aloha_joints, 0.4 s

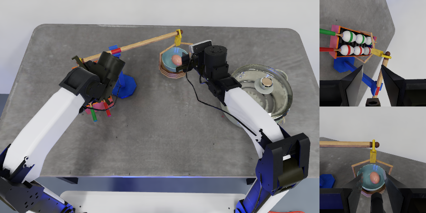R joints 19 104 83 0 -4 -2, 531 -114 224, 84 35 -41, 38 -92 0, 39. L joints -30 95 99 -65 -41 -150, 391 210 262, 62 40 -68, 50 48 73, 36. Camera -6 -1 852, 45 -1 -89, 1 -100 2
[-0.530, 1.661, 1.729, -1.138, -0.718, -2.617, 0.41, 0.335, 1.813, 1.443, -0.005, -0.065, -0.027, 0.45]

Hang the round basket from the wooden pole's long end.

[-0.530, 1.661, 1.729, -1.138, -0.718, -2.617, 0.41, 0.336, 1.746, 1.369, -0.002, -0.065, -0.022, 0.45]
